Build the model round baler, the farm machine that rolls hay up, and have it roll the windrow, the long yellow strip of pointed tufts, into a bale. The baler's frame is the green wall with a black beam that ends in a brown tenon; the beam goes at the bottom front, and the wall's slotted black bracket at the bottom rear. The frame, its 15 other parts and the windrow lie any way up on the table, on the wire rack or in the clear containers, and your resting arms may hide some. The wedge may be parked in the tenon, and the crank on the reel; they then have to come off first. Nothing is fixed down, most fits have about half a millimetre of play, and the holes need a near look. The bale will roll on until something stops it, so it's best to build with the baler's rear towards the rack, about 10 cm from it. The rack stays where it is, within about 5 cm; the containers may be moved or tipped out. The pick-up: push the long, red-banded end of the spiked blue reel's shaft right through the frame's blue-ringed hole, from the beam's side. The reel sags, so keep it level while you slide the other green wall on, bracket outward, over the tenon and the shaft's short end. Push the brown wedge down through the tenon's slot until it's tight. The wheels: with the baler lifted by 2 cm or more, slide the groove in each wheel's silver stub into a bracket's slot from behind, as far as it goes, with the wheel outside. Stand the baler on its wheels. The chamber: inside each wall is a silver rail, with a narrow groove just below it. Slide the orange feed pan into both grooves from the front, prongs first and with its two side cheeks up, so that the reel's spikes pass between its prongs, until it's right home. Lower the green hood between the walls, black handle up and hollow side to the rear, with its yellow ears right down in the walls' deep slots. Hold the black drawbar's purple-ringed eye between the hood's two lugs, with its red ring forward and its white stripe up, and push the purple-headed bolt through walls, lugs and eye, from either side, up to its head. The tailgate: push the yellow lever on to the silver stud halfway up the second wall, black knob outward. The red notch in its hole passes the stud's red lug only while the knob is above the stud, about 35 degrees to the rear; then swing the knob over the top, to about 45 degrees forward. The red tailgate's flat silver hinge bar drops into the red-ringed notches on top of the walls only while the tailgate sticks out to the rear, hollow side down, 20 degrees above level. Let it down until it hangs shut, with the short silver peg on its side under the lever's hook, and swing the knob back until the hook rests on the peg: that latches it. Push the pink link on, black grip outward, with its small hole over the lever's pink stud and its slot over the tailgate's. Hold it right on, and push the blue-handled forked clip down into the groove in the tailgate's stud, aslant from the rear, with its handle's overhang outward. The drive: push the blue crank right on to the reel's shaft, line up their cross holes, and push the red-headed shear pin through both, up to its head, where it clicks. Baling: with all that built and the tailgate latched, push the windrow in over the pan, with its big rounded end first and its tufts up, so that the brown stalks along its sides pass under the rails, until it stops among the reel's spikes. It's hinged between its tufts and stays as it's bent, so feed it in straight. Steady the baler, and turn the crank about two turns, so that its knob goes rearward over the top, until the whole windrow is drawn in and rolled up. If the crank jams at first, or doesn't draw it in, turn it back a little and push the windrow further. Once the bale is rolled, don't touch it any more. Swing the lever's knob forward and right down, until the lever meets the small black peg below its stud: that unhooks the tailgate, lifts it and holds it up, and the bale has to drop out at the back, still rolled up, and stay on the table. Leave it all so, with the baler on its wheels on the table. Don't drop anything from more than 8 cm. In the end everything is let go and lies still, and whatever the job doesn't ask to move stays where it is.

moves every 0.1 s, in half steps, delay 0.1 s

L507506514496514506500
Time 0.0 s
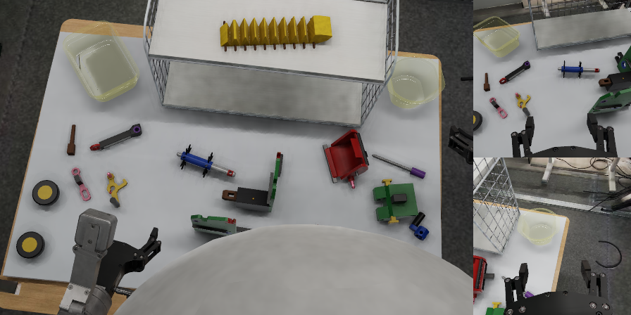C571 R598714341488557581599498516071e571677214 L459718300520559578597499475071e431645179

L513510525495528512500
L514508539495534514500
L514510539495534514500
L515506543495536514500
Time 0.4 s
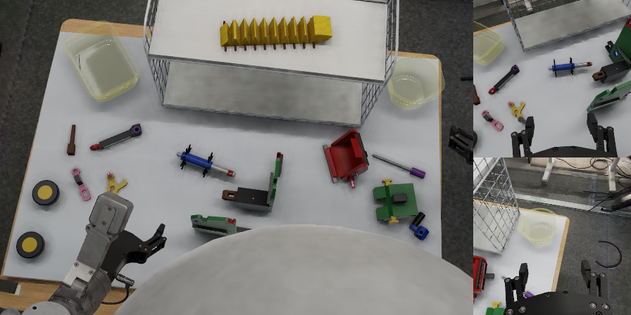C571 R598714341488557581599498516071e571677214 L462720304530565570590505458071e423650187

L517508543493536514500
L517506547495534516487
L517506545495534514487
L517506545495534514482
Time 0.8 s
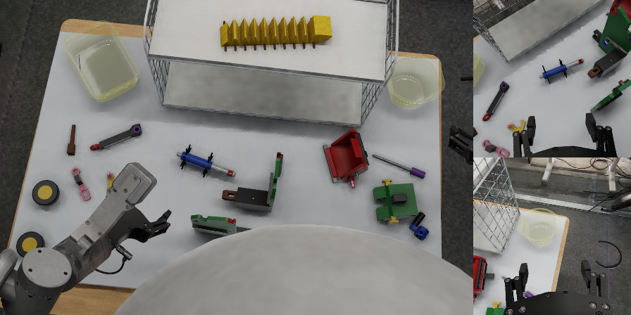C571 R598714341488557581599498516071e571677214 L466722312539572558576510436064e412656203

L515508547495534516489
L517508545495534514485
L515506545495534514490
L515508545495534514485
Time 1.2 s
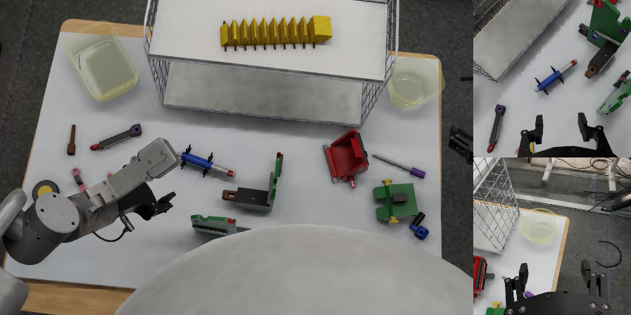C571 R598714341488557581599498516071e571677214 L470725320544578544557513419045e404659223

L515508545495534514490
L515508543495534514492
L515506543495534514500
L512508541495534514500
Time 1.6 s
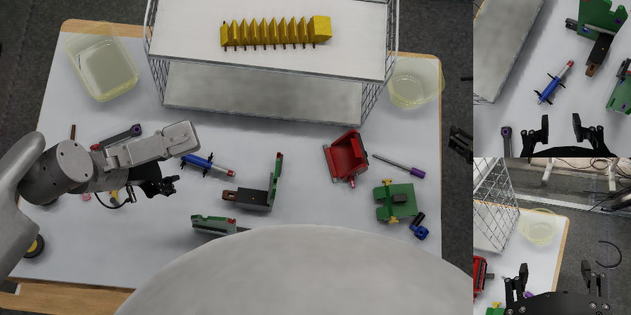C571 R598714341488557581599498516071e571677214 L473727327545585528533513407032e403659242

L512508539495534514500
L516510535495534514500
L516510533495534514500
L514512527495534514500
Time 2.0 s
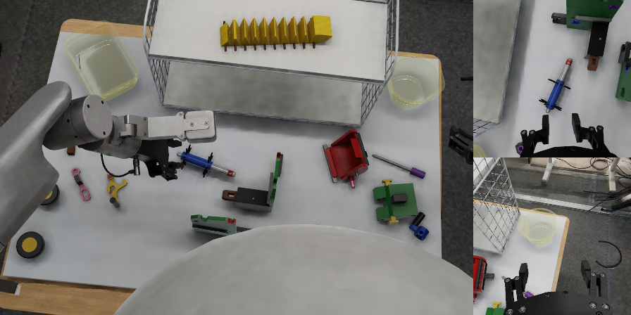C571 R598714341488557581599498516071e571677214 L475730334541590513508511401031e406658259

L511512523495532514500
L509508516496518508500
L509506512496516506500e513478545
L506512506494522508500e513474549
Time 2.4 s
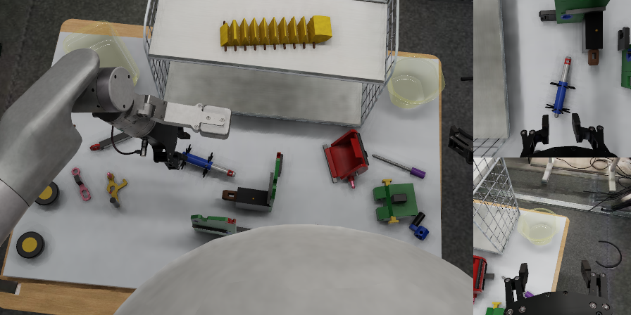C571 R598714341488557581599498516071e571677214 L478732337535594503488507401031e412656271

L501510514497522510500
L502506508498512506500
L504506504498510504500
L502510500496516506500e512480531
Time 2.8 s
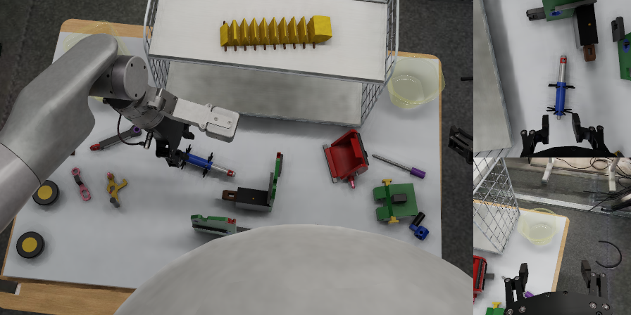C571 R598714341488557581599498516071e571677214 L478734339530595496476504403031e415653278

L504510502496518508500e514474537
L500510506498518508500
L504506502498510504500
hold
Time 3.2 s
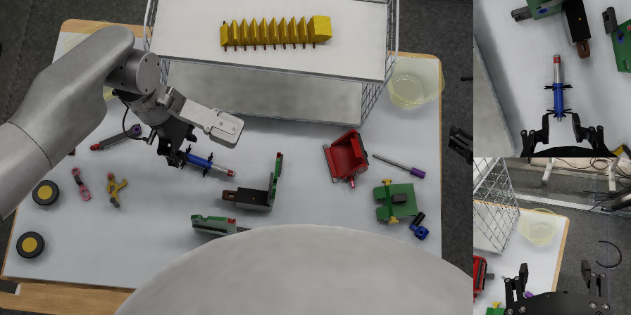C571 R598714341488557581599498516071e571677214 L479736339525596491465500406031e418650283

hold
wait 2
L502512500
L504524498
L510542495
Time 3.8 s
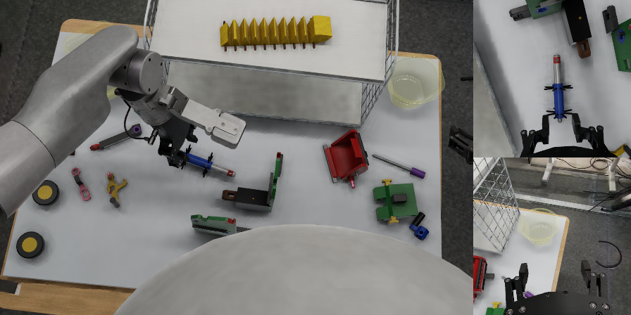C571 R598714341488557581599498516071e571677214 L479737339525596491465500406031e419650284

L512556491502500502500
L511554489e520506507
L511548489e519502509
L504534500
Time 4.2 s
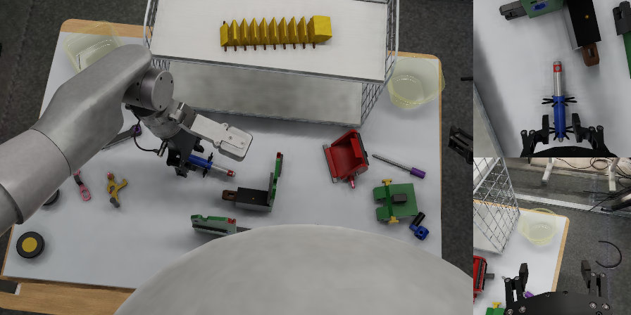C571 R598714341488557581599498516071e571677214 L481747337524597492465500406031e423653284

L508524500
L504512498500500498476
L502504498500502500476
L500502498500500500485
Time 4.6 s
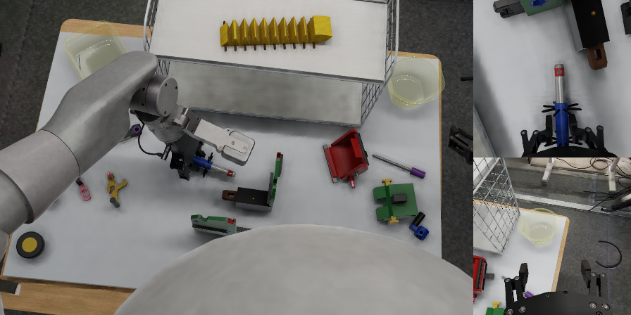C571 R598714341488557581599498516071e571677214 L482751337524597492465501406019e425653285

L500502500500500500492
L500500500500500500492
L500500500500500500492
L500492500
L500484500
L500460500
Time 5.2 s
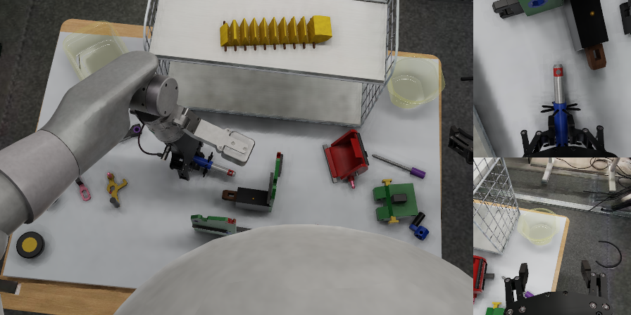C571 R598714341488557581599498516071e571677214 L482751337524597491465500406016e425653285

L502440502
L502456504
L502484504e490486507
Le496492506
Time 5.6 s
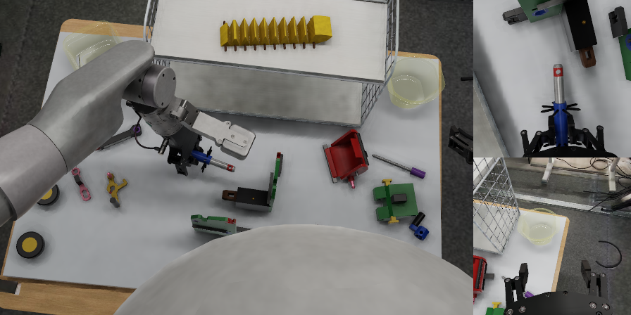C571 R598714341488557581599498516071e571677214 L482743337524597491465500406016e421650285

L498498504
hold
hold
hold
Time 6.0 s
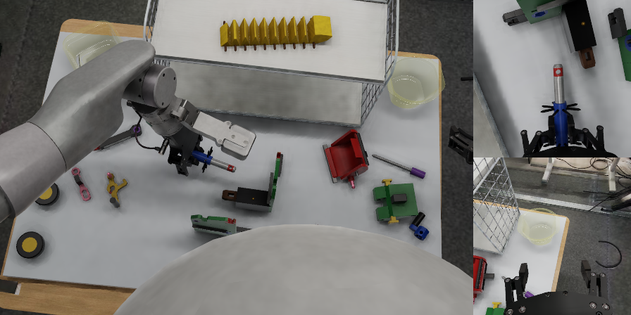C571 R598714341488557581599498516071e571677214 L482743337524597491464500407016e422650286

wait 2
R472510494502490496500 L518510491490492503490
R445520485505480490500 L533522482480484503490
R451522485504482492500 L535518484484488501490
R451522481502482492495 L529516488486488503490
R441522481503478490495e514490469 L531518486482486505490
